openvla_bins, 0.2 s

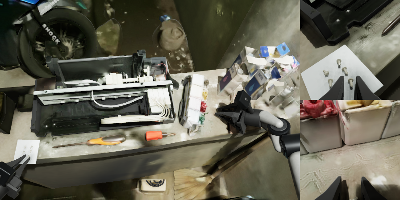R 243 42 780, -78 -12 62, 46 -78 43, 19. L -371 177 666, 33 -56 76, 80 60 10, 11. Camera 713, 7 -46 -88

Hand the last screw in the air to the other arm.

127 128 126 127 141 153 53 128 128 128 128 128 128 33
